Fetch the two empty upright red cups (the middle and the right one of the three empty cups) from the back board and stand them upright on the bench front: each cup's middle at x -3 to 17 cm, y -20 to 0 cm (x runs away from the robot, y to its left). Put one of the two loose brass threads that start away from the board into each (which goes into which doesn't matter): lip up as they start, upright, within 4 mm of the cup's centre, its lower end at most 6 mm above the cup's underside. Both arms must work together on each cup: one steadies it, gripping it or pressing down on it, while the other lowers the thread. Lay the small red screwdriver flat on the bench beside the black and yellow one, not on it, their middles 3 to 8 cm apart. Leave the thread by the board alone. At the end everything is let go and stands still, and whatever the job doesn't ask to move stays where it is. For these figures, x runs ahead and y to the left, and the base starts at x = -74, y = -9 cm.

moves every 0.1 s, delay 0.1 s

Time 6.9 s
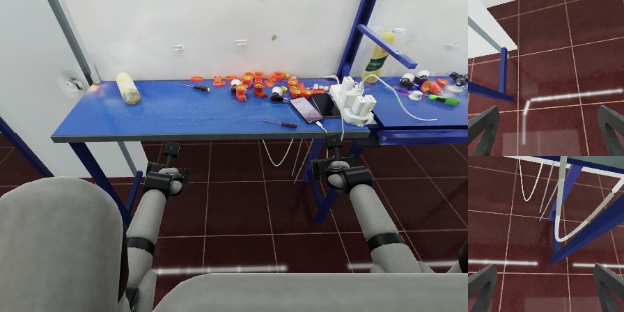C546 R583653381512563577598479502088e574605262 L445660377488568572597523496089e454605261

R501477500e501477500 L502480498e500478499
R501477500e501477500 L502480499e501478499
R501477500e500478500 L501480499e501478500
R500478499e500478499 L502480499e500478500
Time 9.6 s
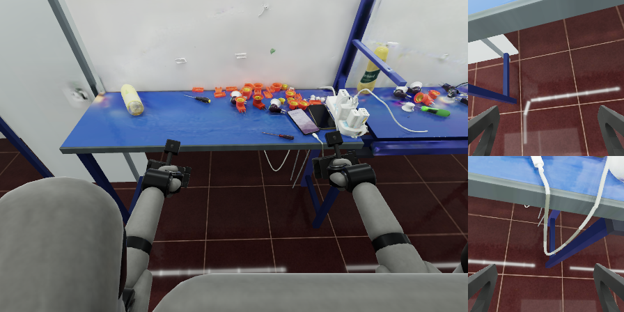C546 R581647386510562578597477505088e574601266 L444654381490569572597522493089e451601265

R487478490498483490484 L518474490495516498487
R489478490497483490491 L516475489494516499493
R488478490498482490486 L517474489494516499488
R488475491498482490491 L517470492495516499492
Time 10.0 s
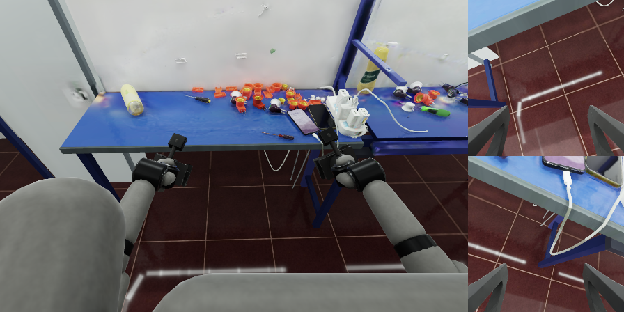C546 R575639381500564577589465530067e586597262 L452645376508575566593517469069e440597262

R489473492499482489485 L517469493496516499488
R488473493499483489490 L517470491495516498492
R488474492499483490485 L517471490495516498488
R488474491498482490491 L517470491495516499492
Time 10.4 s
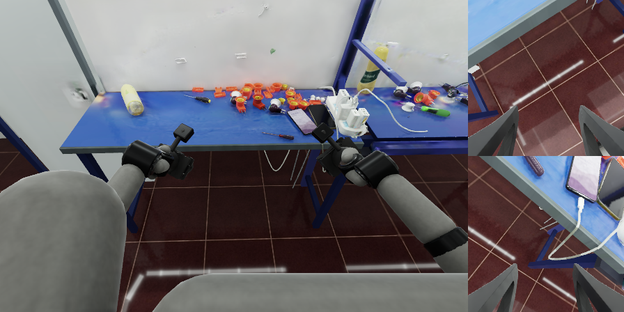C546 R570629378490566574573454550048e598588261 L460634372524579557585512448053e431589264

R489473492498482490486 L517470491495516499488
R488473492499482490491 L517469492495516499492
R487473492500482490485 L516470492496516499488
R487474492499482490490 L516470491496516498492
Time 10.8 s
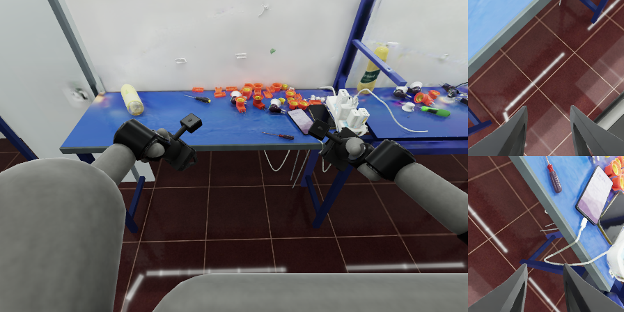C546 R566621374483570570555448565033e606578262 L467625369536582545573506432038e424581267

R490480494499487492491 L512477493497511499493
R493483497500491494500 L508482497498508499500
R495492498500495498500 L506491498498505499500
R497497499 L501495500
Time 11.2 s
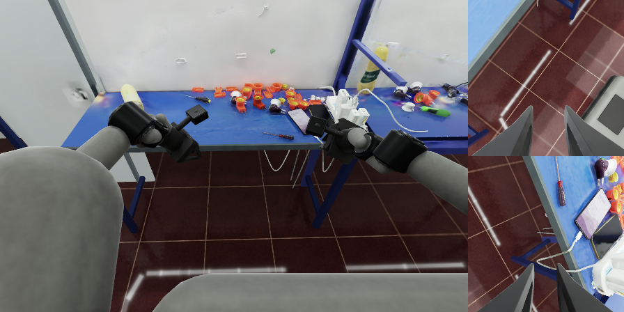C546 R562613372479573566536443574020e611569264 L472617366544583534560501420028e420572271

R498498500 L500497500
R498498500e501494502
R498498500
R499497501
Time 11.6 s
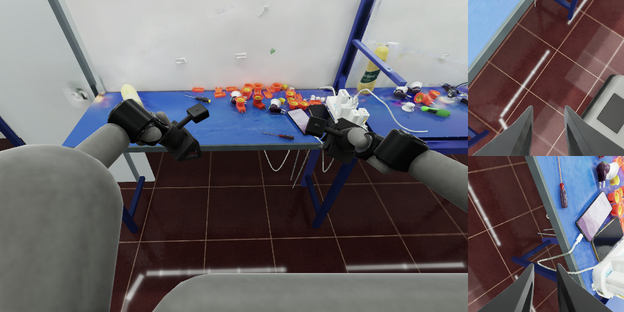C546 R562613372478573565535444575020e612568264 L473616366544583534560501420028e420572271

R500497501
R500498501
R500498501
R499498501
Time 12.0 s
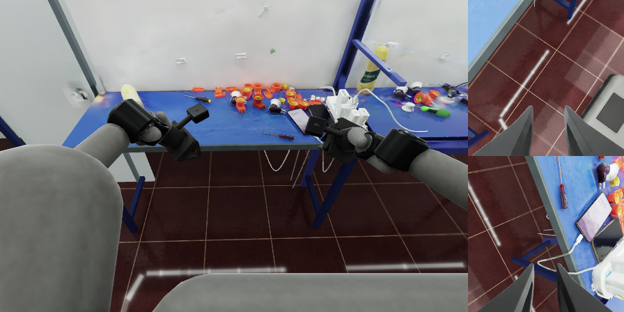C546 R562613371478573565535444575020e612567264 L473616366545583533559500419028e420571271

R499498501
R500498501
R500498501
R499498501
R499498501
R500498501
R500498501
R499498501
R499498501
R499498501
R500498501
R500498501
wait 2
B505500500
B510500500
B515500500
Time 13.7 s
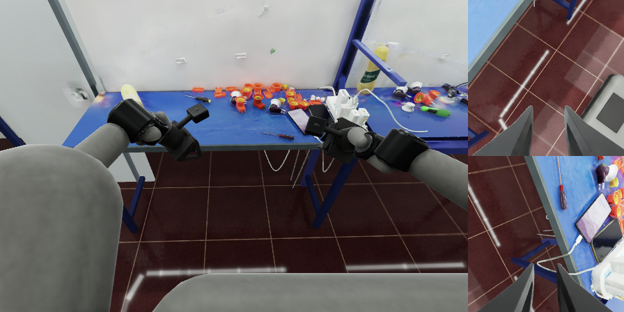C546 R561613372478572565535443575020e612567264 L473616366545583533559500419028e420571272

B518500501
B519500500
B519500500
B519500501
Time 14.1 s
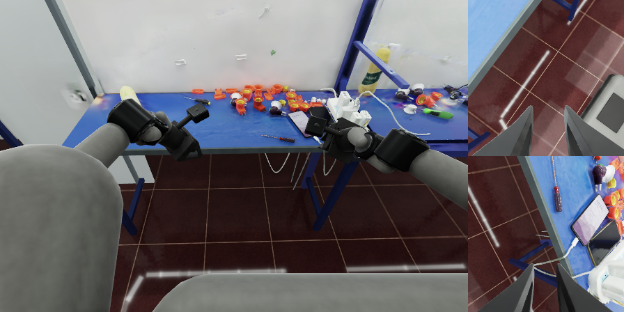C546 R564613375478572565535443575020e614567267 L475616369545583533559500419028e422572275

B519501501
B519501501
B519501500
B519501500
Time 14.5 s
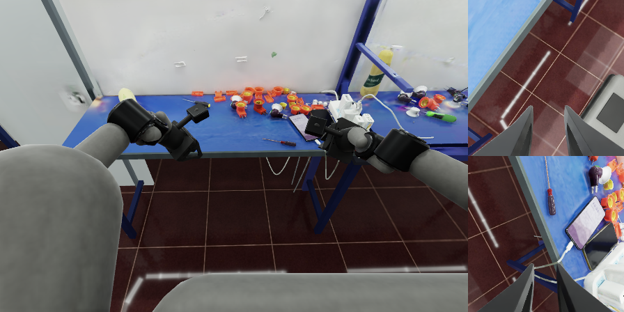C546 R564616373478572565535443574020e614570265 L475619368545583533558500419028e421574274

B519501501
B519501501
B519501500
B519501500
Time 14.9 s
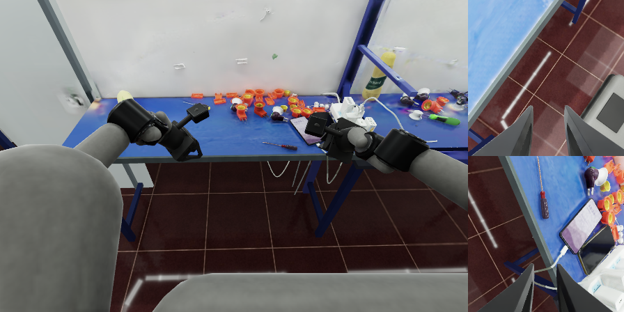C546 R562615373478572565535443575020e613569265 L474618367545583533559500419028e420573273

B519501501
B519501501
B519501500
B519501500
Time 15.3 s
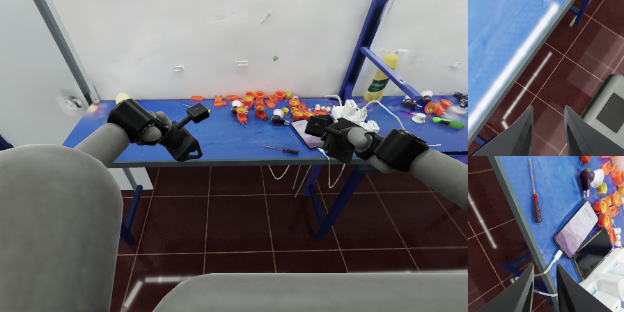C546 R564614372478572565535443575020e614568264 L475617366545583533559500419028e422573271

B519501500
B519501500
B519501501
B519501501
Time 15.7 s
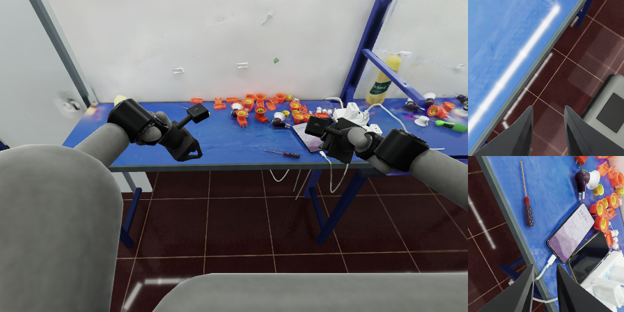C547 R564617370478572565535443575020e614571262 L475620365545583533559500419028e422576271

B519501501
B519501500
B519502500
B519502501
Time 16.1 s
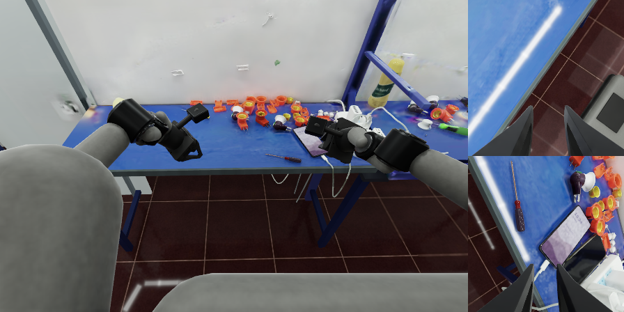C546 R565616371477572565534443575020e617570264 L476619364544583534560500420028e424574269

B519502501
B519501500
B519501500
B519501501
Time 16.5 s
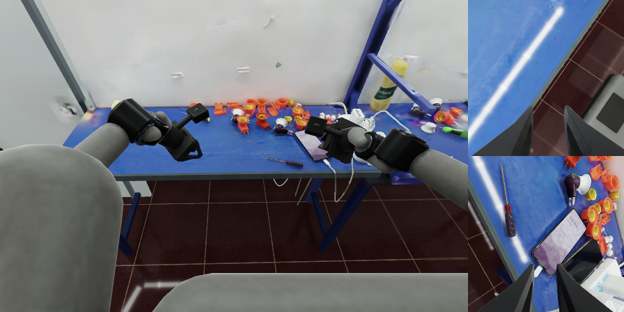C546 R564613373477572565534443575020e615568265 L475617366545583533560500420028e423572272

B519501501
B519501500
B519501500
B519501501
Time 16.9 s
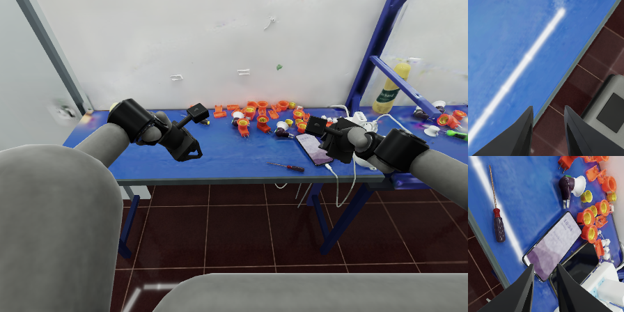C546 R566615374477572565535443575020e616570266 L477619368545583533559500420028e424574273

B519501501
B519501501
B519501500
B519501500
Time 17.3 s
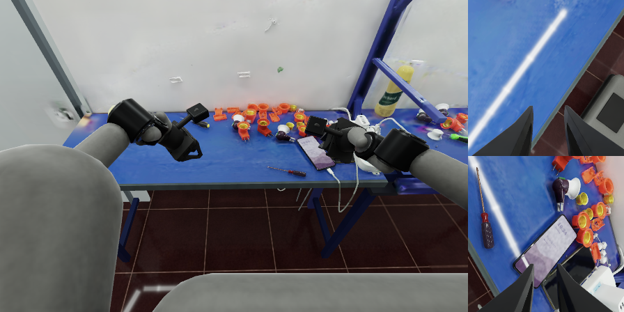C545 R560613374478572565535443575020e610567266 L472616368545583533559500419028e418572273

B519501501
B519501501
B519501500
B519502500
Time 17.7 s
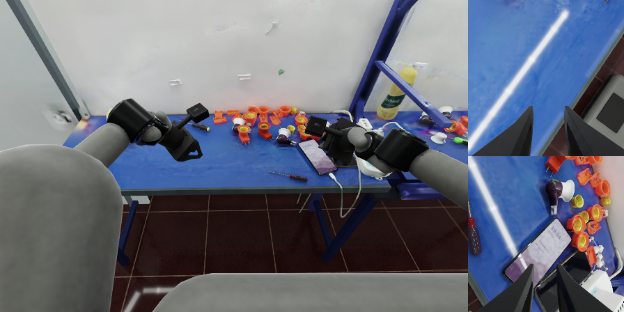C546 R566615372478572565535443575020e617570264 L478619366545583533559500419028e425574272

B519502501
B519502501
B519501500
B519501500
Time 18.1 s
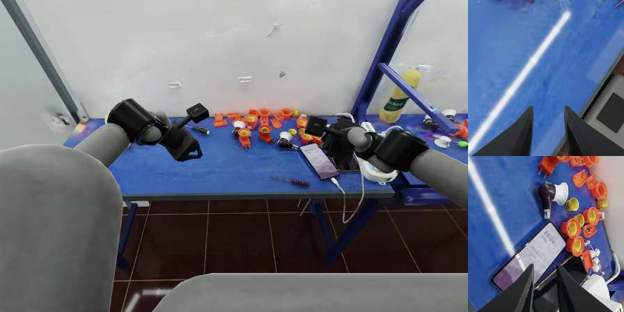C546 R564613372477572565534443575020e616567265 L475616365544583534560500420028e423571270

B519501501
B519501501
B519501500
B519501500
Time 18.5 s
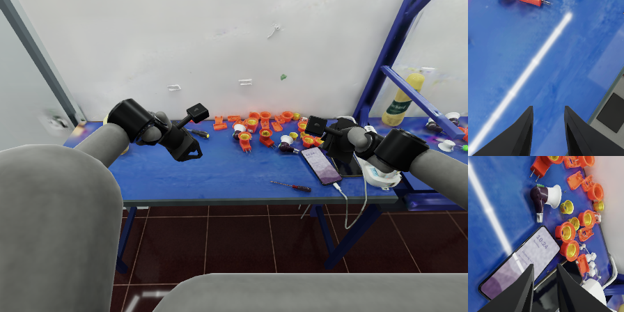C546 R562615373478572565535443575020e612569265 L473618366545583533559500419028e420574272

B519501501
B519501501
B519501500
B519501500
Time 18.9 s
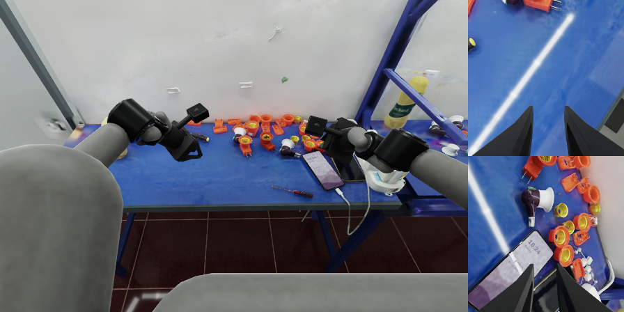C546 R563614373478572565535443575020e614568265 L474617366545583533559500419028e421572272

B519501501
B519501501
B519501500
B519501500
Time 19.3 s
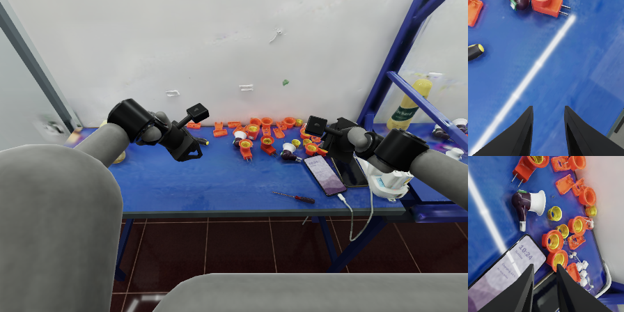C544 R567615377477572565534443575020e619569270 L478618370545583534560500420028e426573275

B519501501
B519502501
B519502500
B519502500
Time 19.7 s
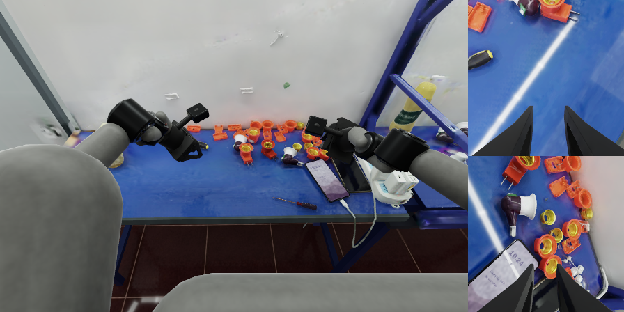C546 R562614374478572565535443575020e612568266 L473617368545583533559500419028e420573273

B519501501
B519501501
B519501500
B519501500
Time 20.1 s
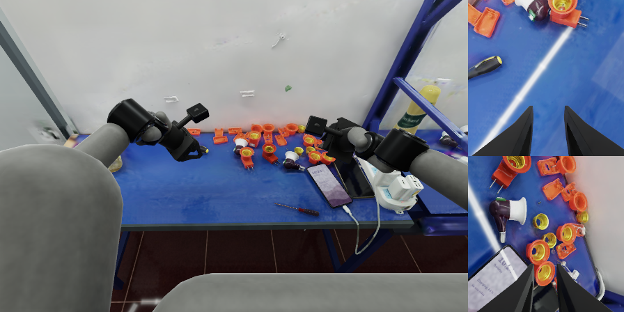C546 R564615374478572565535443575020e614569266 L475619368545583533559500419028e421574274

B519501501
B519501501
B519501500
B519501500
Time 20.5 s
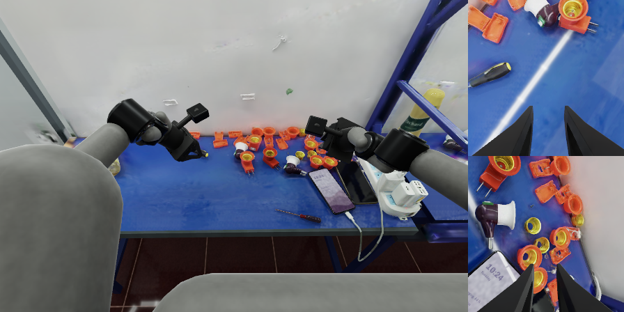C546 R562615372477572565535443575020e613569265 L473618366545583533559500420028e421574271

B519501501
B519501501
B519501500
B519501500
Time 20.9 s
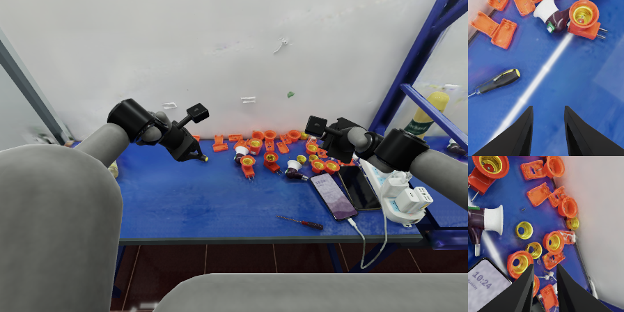C546 R563615367479572566536443574020e612569259 L474618363545583533558500419028e420574269

B519501501
B519501501
B519502500
B519502500
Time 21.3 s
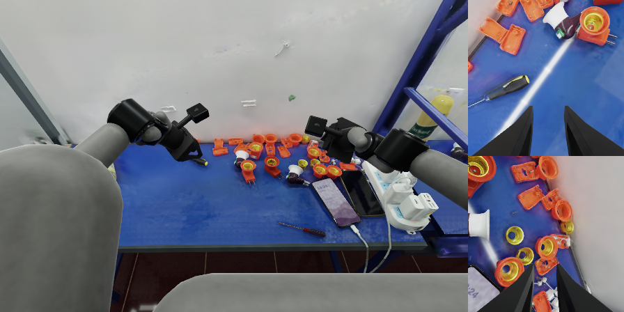C546 R562612373478572565535443575020e612566265 L473615367545583533559500419028e420571272

B519502501
B519501501
B519501501
B518501501
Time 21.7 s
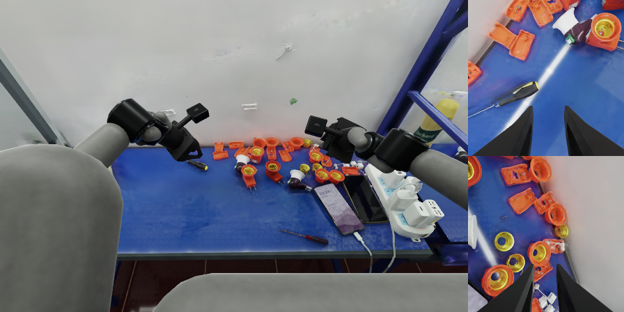C546 R560613368478572565535443575020e611567260 L471617362545583533559500419028e418572268

B518501500
B514501500
B509501500
hold
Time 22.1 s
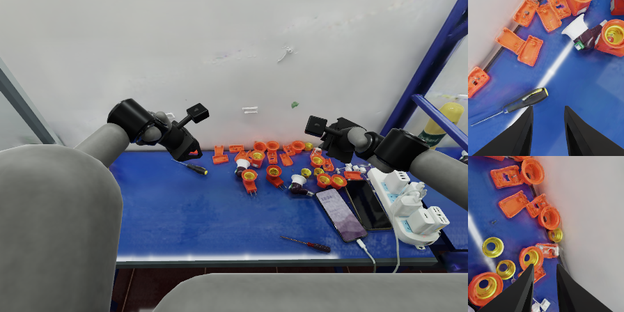C546 R558614373477572565534443575020e609569265 L470618367545583533560500420028e417573272

hold
hold
hold
R497500502499497498500 L508500494500502501500
R494502504499494496500 L516501489500504502500
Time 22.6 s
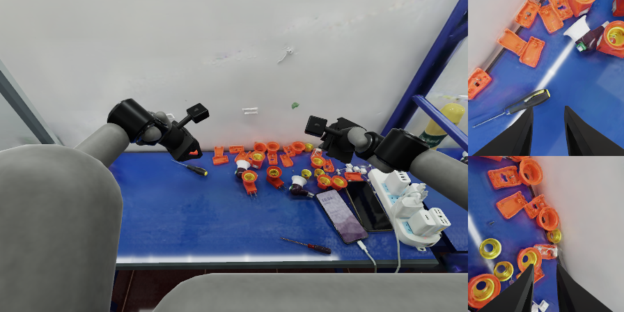C546 R558615373477573565534443575020e609568266 L470618366545583533559500419028e417573272

R490503506499491495500 L525502482500507503500
R487502507499489495500 L527502481500508504500
R487503507498489494500 L529501480500509504500
R491500505499493496500 L518499489501506502500
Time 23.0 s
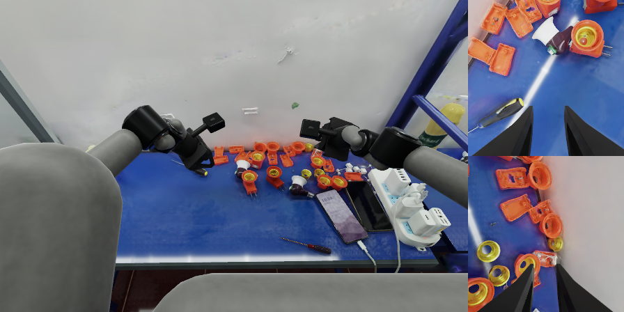C546 R556617375475575561521443579020e608567269 L480620358545585527550500414028e417573272

R490500505499492496500 L518498489502506502500
R488503506499490495500 L524500485501507503500
R487505507498489494500 L533502478500509503500
R490501505499492496500 L520499489501505502500
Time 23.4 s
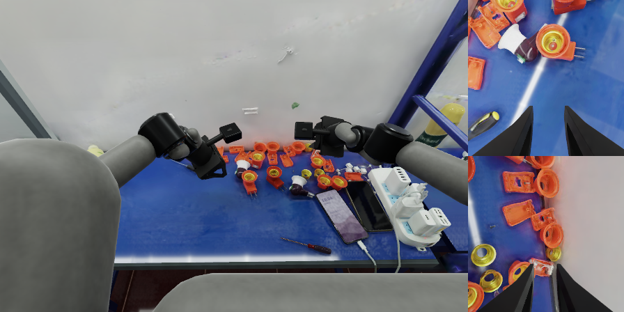C546 R552618378474578557507442581020e606566272 L489622351545587522541501409028e418572274

R490501505499492496500 L521497490501506502500e503491509
R489504505499490495500 L524499486501507503500e505490512
R486506506498489494500 L531499480501509503500
R489502504499492496500 L520498489501506502500
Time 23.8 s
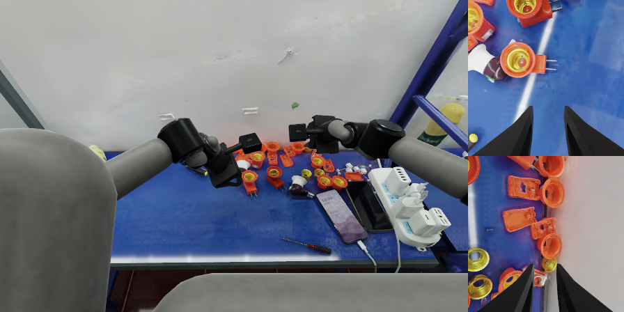C546 R549620380472580553493443582020e604566276 L499623345544588517532502405028e420570277

R489500505499492496500 L521498490501506502500
R489503505498490495500 L525499487501507503500
R487505506498489494500 L534501479500509503500
R489502504499492496500 L522500488500506502500
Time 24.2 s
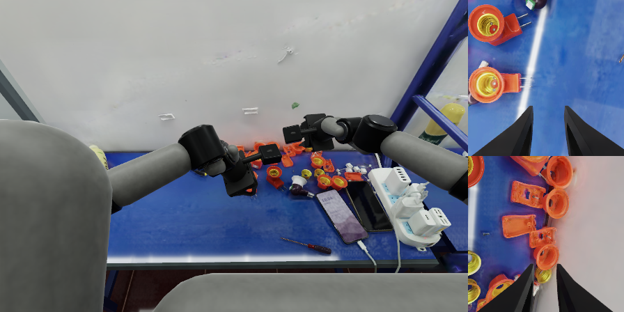C546 R546621383471583549480445581020e601566280 L508624338542590512522503402028e424570281

R489502504499492495500 L521498490501506502500
R489504505498490494500 L524501486501507503500
R486504506498489494500 L533502478500510502500e519495517
R489501505499492496500 L523498488501506501500e513493514
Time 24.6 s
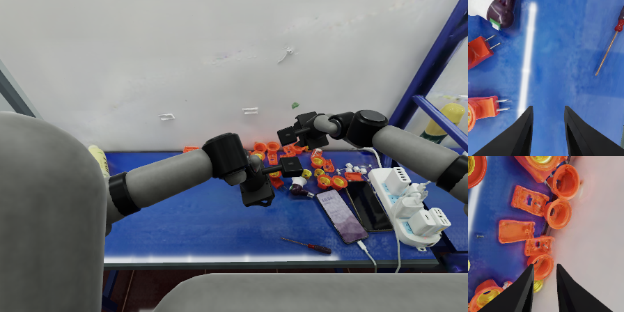C546 R542623385472585544466448579020e598566284 L518626331540591507511503401028e429570285

R489503504499493496500 L521497491501506502500
R490507504499492495500 L526500486501507503500
R488509505498491494500 L534501478500510503500
R490505503499493496500 L524498487500507501500
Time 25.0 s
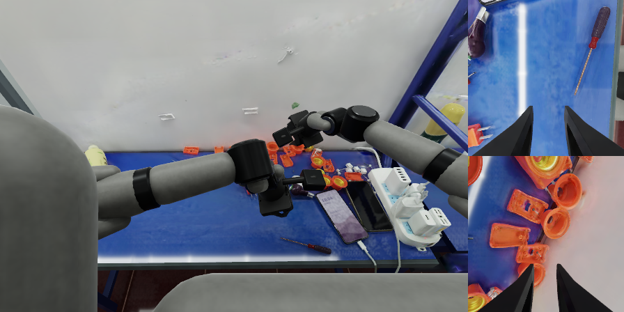C546 R539625387472587541455451575020e594566288 L527627324537593503501503400028e435569290

R491508504499496498500 L522499490501506502500
R493515504499497499500 L525504485501508503500
R492519505 L532504478500510503500
R492510503 L522498488500506501500
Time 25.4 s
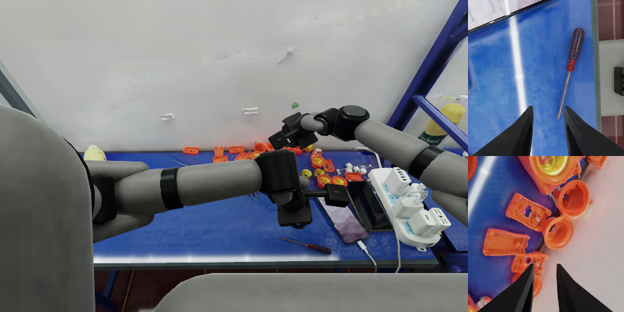C546 R537630389473589538450454573020e590567291 L537629317534594498490502400028e443569295

R494506502 L516502494501505501500
R497506501 L513508493500506502500
R497506501 L514509490500507502500
R497505501 L514503493501506501500
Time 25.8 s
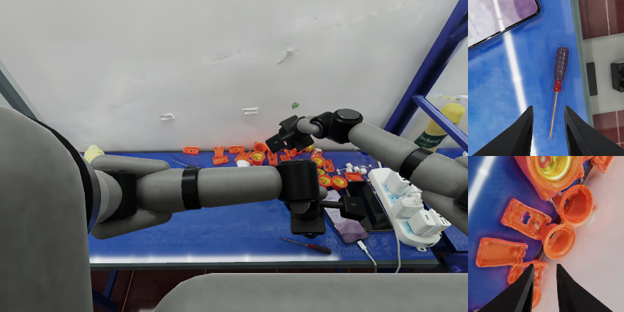C546 R535633390473589538449453573020e587568292 L542632314531595496484501401028e449569297

R497503501 L511502495500505501500
R498502500 L508502497500503501500
R498502500 L507501498501503500500
L507502497501503500500e507494504
